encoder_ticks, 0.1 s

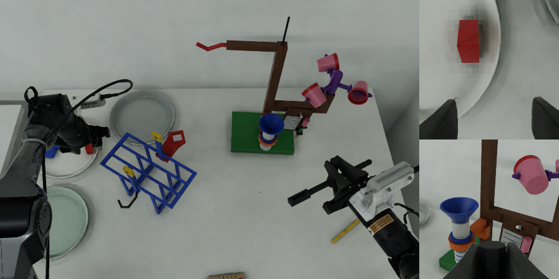R joints -22 72 -19 -60 -61 34, 318 -249 226, 89 44 -10, 44 -90 3, 16. L joints 3 117 -93 -6 61 -4, 443 309 85, 15 -3 -99, 15 -99 5, 47. Camera -12 5 912, 50 0 -87, 0 -100 0
1795,2865,1830,1371,1360,2437,16,2077,3378,993,1985,2742,2001,47

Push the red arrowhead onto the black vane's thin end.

1795,2865,1830,1371,1360,2437,1,2082,3387,991,2030,2658,1988,48
